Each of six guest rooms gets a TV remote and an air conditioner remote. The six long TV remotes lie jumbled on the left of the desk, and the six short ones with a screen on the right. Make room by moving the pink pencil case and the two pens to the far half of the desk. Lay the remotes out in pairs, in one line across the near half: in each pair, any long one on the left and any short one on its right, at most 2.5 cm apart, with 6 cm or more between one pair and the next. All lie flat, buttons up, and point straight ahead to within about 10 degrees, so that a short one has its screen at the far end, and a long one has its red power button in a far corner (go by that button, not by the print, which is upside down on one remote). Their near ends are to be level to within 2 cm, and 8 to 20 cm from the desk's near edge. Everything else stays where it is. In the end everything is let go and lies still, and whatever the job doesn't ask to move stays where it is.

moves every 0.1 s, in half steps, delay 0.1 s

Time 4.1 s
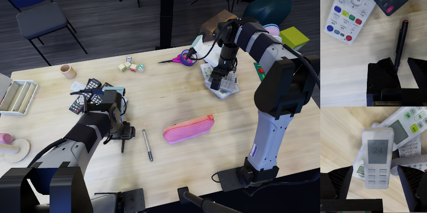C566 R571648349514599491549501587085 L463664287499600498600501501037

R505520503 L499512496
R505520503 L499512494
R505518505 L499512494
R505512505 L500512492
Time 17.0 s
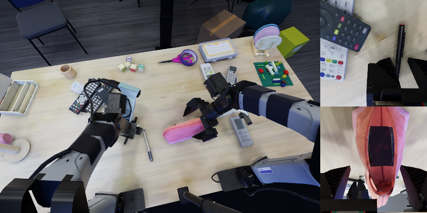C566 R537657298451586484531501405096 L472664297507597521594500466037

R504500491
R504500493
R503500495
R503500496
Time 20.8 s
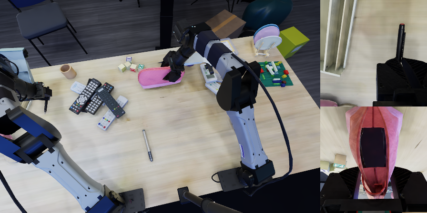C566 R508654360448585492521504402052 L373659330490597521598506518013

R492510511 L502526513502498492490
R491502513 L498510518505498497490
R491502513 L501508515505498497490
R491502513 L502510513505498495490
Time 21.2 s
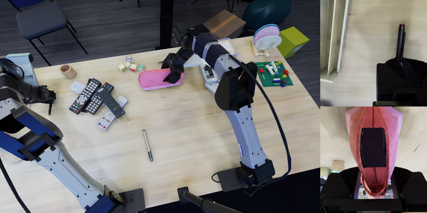C566 R508654360448585491521502402052 L372661330491598520598505518013

R489502512 L504510513505498495490
R489502512 L502510513505498495490
R491502513 L504510513505498495490
R492502511 L502510511
R493502507 L500506508
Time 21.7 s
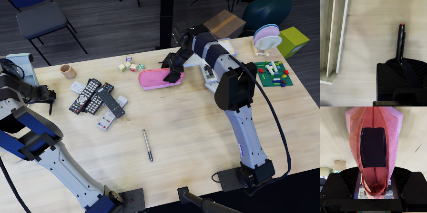C566 R508654361448585492520503402052 L373662330492598520598504519013

R493502507 L499502506
R495500505 L497498505
R495500505
R495498505
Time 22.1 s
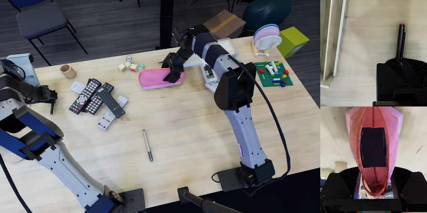C566 R508655361449586493519503402052 L373663331493597521598502519013

R495498503
R496500501
hold
hold
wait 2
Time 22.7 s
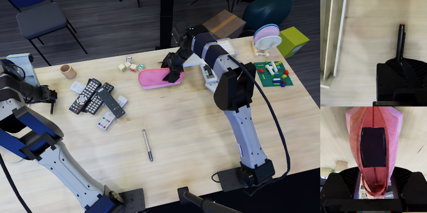C566 R508655361449585493519504402052 L373662331493597522598502519013

hold
hold
hold
hold
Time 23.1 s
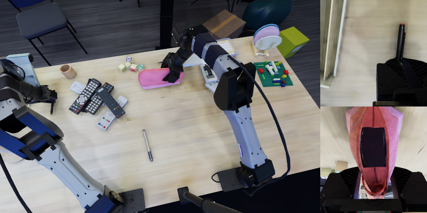C566 R508655361449586493519503402052 L373662331493597522598502519013

hold
R500494500
R500494500
R500494500500498500516 L498500500500500502516
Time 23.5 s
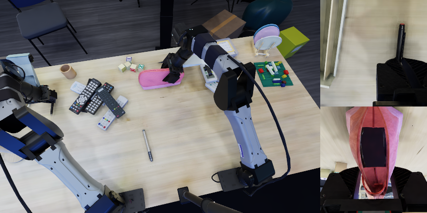C566 R508656361449586493519503402052 L373662331493597522598502519013

R500494500500498500516 L498500500500500502516
R500494502502500500514 L498500500500500502513
hold
R503506496
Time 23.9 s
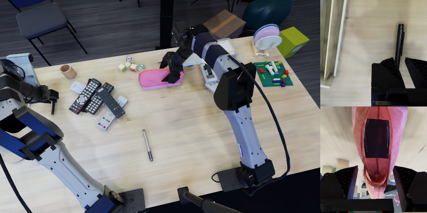C566 R507654362448585494519505402067 L373662331493597522598503519027

R503504496
R500494498 L500490498
R500488500502500500500 L500478498502500502500
R500466502505500503500 L498452500505500507500
R497444504511500506500 L497424504510500510500
R497422505515500509500 L495396505514500513500
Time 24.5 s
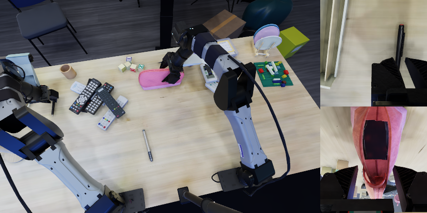C566 R508655362448585494519504402067 L373663331493597522598503519027

R496398507520500512500 L490364510519500518500
R493378513526500513500 L518356500521498518500
R494372511527498516500 L547362487521498516500
R509374514530494512500 L595398466518496510509
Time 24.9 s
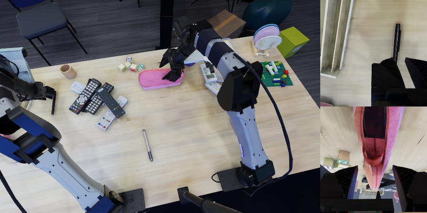C566 R507644362446584499519511402067 L376651328490596526598505520027

R528382514531490508500 L615428466519496508509
R565412509533480496500 L637456470518496504510
R604434513533474486500 L640470475518496502506
R641460510531468476500 L636472472520494502508
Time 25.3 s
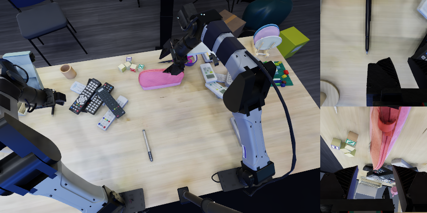C566 R511633363444582506527525407067 L398647318491596527598503521040

R658484505529464467500 L635470468520492500505
R660504493524460462500 L635468468520490500508
R658510487520456459500 L637472468519490498506
R655506488520452459505 L638478462517490497509
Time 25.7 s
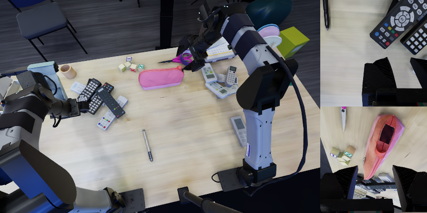C566 R534636366455589507545529415067 L422647309494595531597499523050

R657500489520450459505 L638486454513488495506
R660498487518450459500 L637490450511486494508
R660498487517450458500 L637492450511486494505
R660498487515450458500 L635494448511484494508
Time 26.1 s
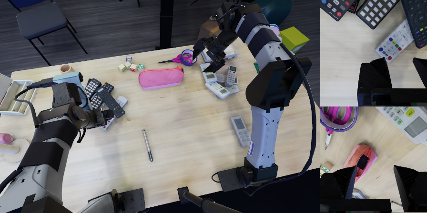C566 R555640367469595506566526430071 L448648300499594533597493523060

R660500487511450457500 L633496445509482494506
R658498485508450459500 L629498444509480494509
R656498486506450458500 L628502444507478493506
R638500483504454462500 L609504444507476495507
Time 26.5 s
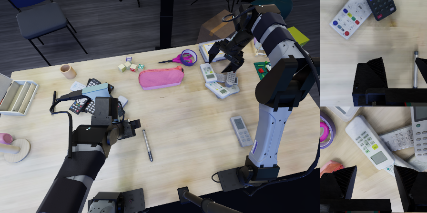C566 R577643368483598506583517447071 L474649291504593535597488521070

R620500483501460465500 L594504449507472495500
R589494485499468473500 L554500464507472497500
R567488493502476478500 L529498477506474499500
R546486493501484484500 L500494492506476501500
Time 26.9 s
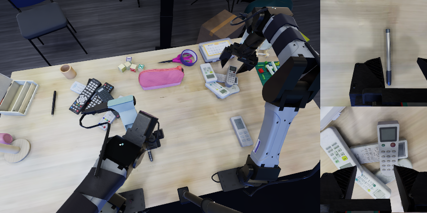C566 R589645367494600505592508462071 L490650284506593535595484525074

R534486495500492488500 L486496497505482503500
R527486495502496490500 L484496497505490505500
R525486495502498492500 L486496497505494507500
R524486495502500492500 L486496497505496507500
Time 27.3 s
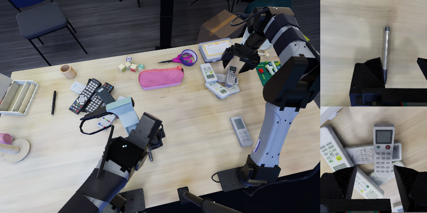C566 R590645367495600505594506466071 L490650284505593536593483531074

R524486495502500492500 L486496497505496507500
R522486494501502494500 L487496495505498505500
R515486495 L491496496
R507486495 L495498497
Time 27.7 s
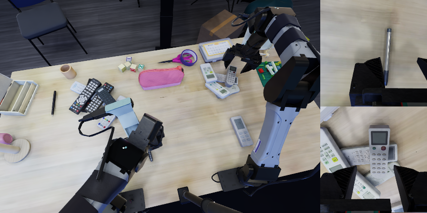C566 R593645367498600504594503465071 L488650284503592539593484532074

R501486496
R496488497 L499502496
R496494497 L499502496
R497500495 L499502496
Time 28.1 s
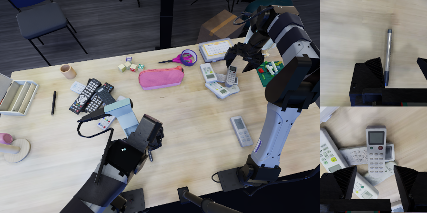C566 R594644367499600506594503465071 L488649284502592540593484532074

R497502495 L499502496
R496502497
R496502497
hold
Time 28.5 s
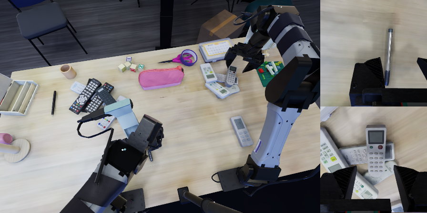C566 R594644366499600505594503465071 L488650284502592539594485532074

hold
hold
R498518500496500501500 L503518496493500503476
R498536498494498501500 L504534491486502507476
R497560495489498502500 L505558485477504512475
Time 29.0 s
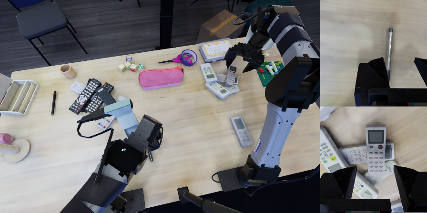C566 R594644366499600505594503465071 L488651283501593537594486532051

R497582495485498501500 L506574483472506517487
R498582508489500502500 L505568485475504513493
R499584514489500502500 L508554491482504511500
R499584514489500502500 L510534502491502504500
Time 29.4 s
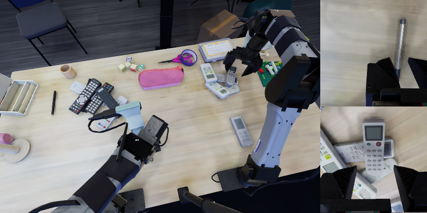C566 R594649363498600499594501465071 L488661279493597522595500530039

R499578514492500500500 L511524506496502501500
R498562518 L510514510
R498550518 L510510510
R499548516 L510508510
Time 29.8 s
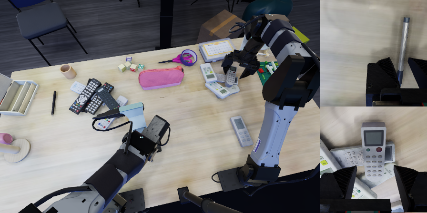C566 R594652364498600497594501465071 L488663279492598520596502530039

R499548514 L509508508
R500548512 L509508508
R500548512 L509508508
R498546510 L509506508
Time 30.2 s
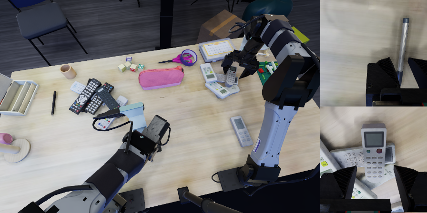C566 R594654364498600497594501465071 L488664279492598520596502530039

R499534506 L507502505
R499516504 L505500505
L505498503
R500496502 L504498501
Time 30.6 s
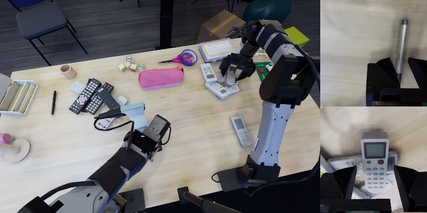C566 R594659365498600495594500465071 L489665280492597521596502529039

R500496500
R500496500
R500496500
R500496500
R500496500
hold
R500496500
R500496500
R502496500500500500460 L502498500500500500462
R500496500500500500460 L502498500500500500462
R500496500500500500460 L502498500500500500485
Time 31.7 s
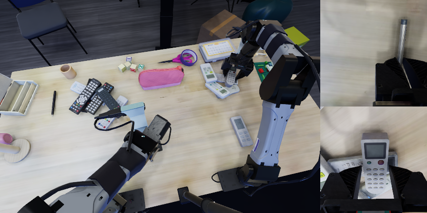C566 R594659365498600496594500465039 L489665280492598521596502529010

R500496500500500500462 L500500502500498500491
R500496500500500500462 L498500500500498500491
R500496500500500500462 L498500500500500500491
R500484500502500500490 L498480500
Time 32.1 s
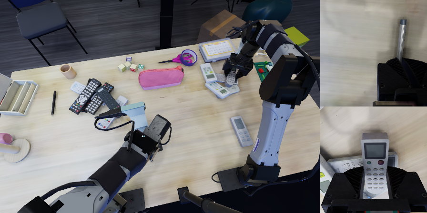C566 R594659365498600496594500465039 L489664280492598521596501529010

R500470500504500501490 L498460500
R500434500510500500490 L478420506
R498400498516500499490 L456390507
R483382472518494500490 L403410515499502504491
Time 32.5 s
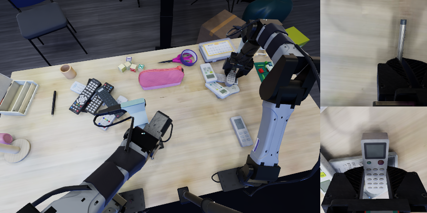C566 R594658366498600497594501465039 L489655283494597523595498530010

R469368449521490498490 L362448517496506507491
R452398415516484499490 L336488512490512510491
R438440402511478498490 L344496516490520510491
R430482400507474497490 L356492526495528507491
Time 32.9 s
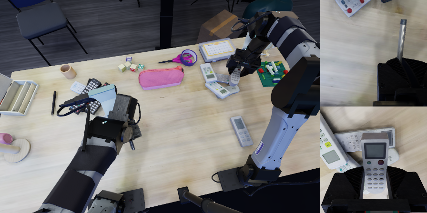C566 R588643352499600500595501470039 L464648288490597522592501539010

R433500407507474497490 L362490538499530506491
R438500414511474498490 L362490548501530504491
R439492416513476498490 L358488555505530503491
R439488416514476501490 L356486565507530504491
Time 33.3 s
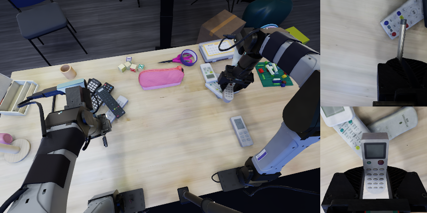C566 R577646333500600495599499483039 L439647292489598518593504535010

R438490412512476500490 L354484569511528504491
R437496408510478502490 L354484567511526506491
R438500404508480502490 L354486565511524506491
R438504404508482502490 L353486562509522504491
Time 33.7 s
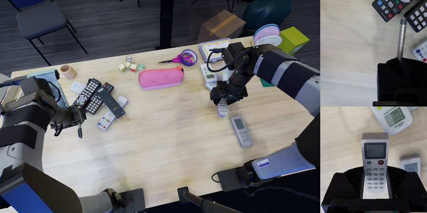C566 R566646316501600495600499499039 L414645302489597521595505531010

R438504402505484503490 L352490556507520504491
R439506400505484503490 L356492549504518501491
R437508398504486503490 L363498540502518498491
R439518398503488505490 L368506537499516496491
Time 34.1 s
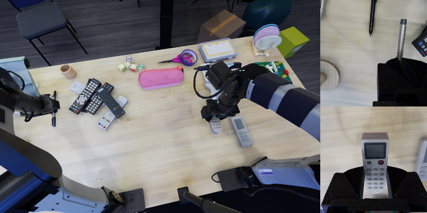C566 R555647299503600494599498514039 L386642313485595526596508527010

R440528400501490506490 L371516531497516493491
R459552431501498506490 L404568520491514486491
R471570462502504509490 L440616506482512476491
R482566488504508511490 L490630488481510474491
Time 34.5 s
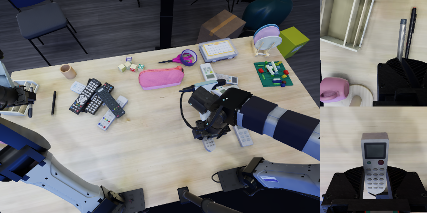C566 R549654285506600494597496523039 L363647321484595527597509524010

R482556500504508511490 L518616481484510476491
R481540504504506511490 L527572477489508482491
R483530503502504509490 L514538491498506491491
R488520498500502508490 L507526497501506494491
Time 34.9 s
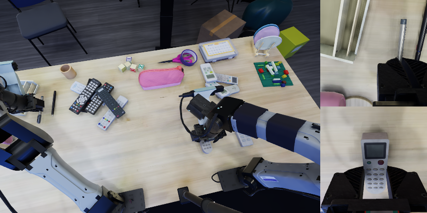C566 R548660286504600496598497520039 L365660319492598520598503522010

R491516494499502506490 L505526497501504494491
R494514491497502505490 L504522499503504495491
R496512489 L504522499503504495491
R496512487 L504522499503504495491
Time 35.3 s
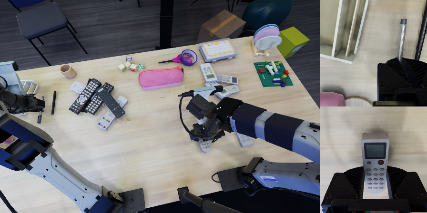C566 R547661286503600497598498520039 L365660319493598519598502522010

R496512487 L502520498503504496491
R498508489 L500514498
R495504493 L496508499
R495502497 L494500499
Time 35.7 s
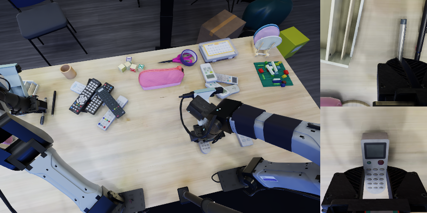C566 R548662285502600495598499519039 L366663318496598520598500520010

L496496501
hold
hold
hold
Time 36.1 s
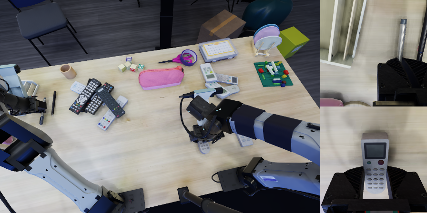C566 R547662285501600495598500519039 L365663318495598521598501520010

hold
R502498498500500498514 L502498498498500500516
R502498500500500498508 L502498498498500500516
R502498500500500500507 L502498500498500500513
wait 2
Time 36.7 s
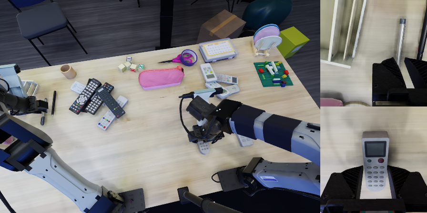C566 R547662285501600495598500519047 L365663318495598521598501520025

hold
hold
R502484500 L500490498500500500500
R502470500 L501482496502500502500
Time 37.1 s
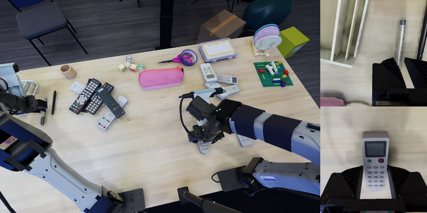C566 R547662285501600495598500519047 L364662319494597522598501520025

R500434498 L498456500503500505500
R500400500 L498426502506500509500
R506388532504500499500 L495396505512500513500
R522396553 L493372507515500517500
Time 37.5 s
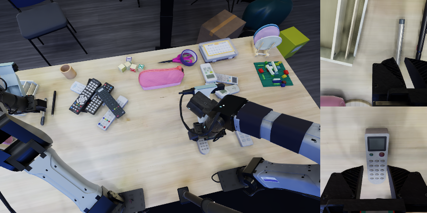C566 R545651287498600498598502519047 L365660319494598521598501520025

R541436590500500490510 L530364514511492515508
R552472617501500486510 L569366520508486510508
R555498633501496484512 L621400518498474500514
R554500646505492485507 L659442520488468489510
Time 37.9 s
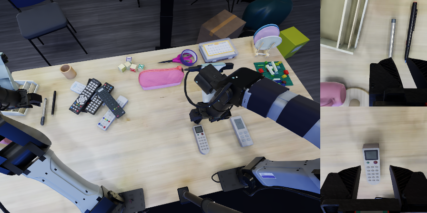C566 R549644305499600499599501513059 L372644321490596525597504524037

R550494657511490488510 L675478515481462484515
R547492662513490488507 L670494506475454483510
R547494662513492486511 L662494494475448485515
R547498662511494486508 L657484491474446489510
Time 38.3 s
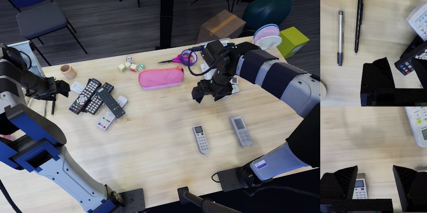C566 R554644331501600504599499513072 L402645328499599514593495536055

R550498659511494486511 L658476487473446491515
R555500654509496485507 L657474489473446493510
R555502633505496487508 L646474486475448495513
R550504614503498486505 L631474486476450497508
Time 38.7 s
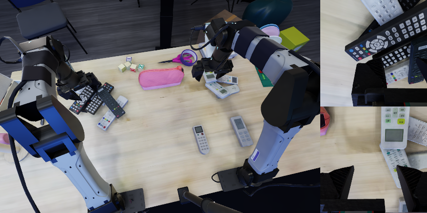C566 R559643358502599513599496512084 L430646330506600501585494553073

R542506574499496485505 L588474487482458500507
R536508544495496487500 L556482485484466501500
R530510514492498488500 L524494480485476501500
R528510504492498490500 L505504476487482502500
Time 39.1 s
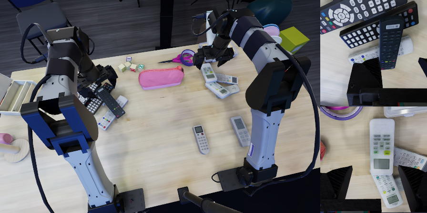C566 R561643370504599516599494513088 L443641332507600498577496564079

R527512495492500490500 L498512477488488500500
R527512499494500491500 L498514481490492500500
R526512501496500491500 L498514481490494500500
R526512503498500491500 L498512481490494500500
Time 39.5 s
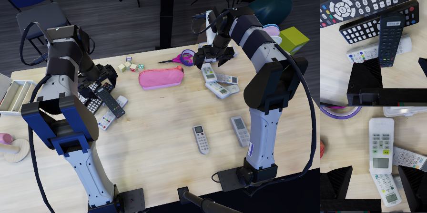C566 R561643369505599513599494514088 L443641331507600497575497566079

R522510504498500491500 L498512481490496500500
R514506503 L499512485492496500500
R506504501 L496510489494498501500
L496508491
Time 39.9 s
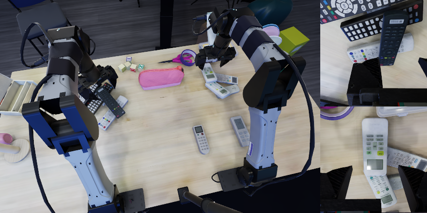C566 R564644370508599512599490514088 L444642329508600494573498568079

L497504495
L496502497
L496500499
L496500501
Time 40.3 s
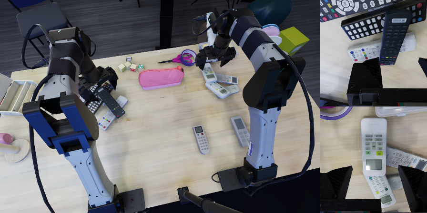C566 R565644370509599512598490514088 L444643329508599493573499568079

L496498501
L496498501
L496498501
hold
hold
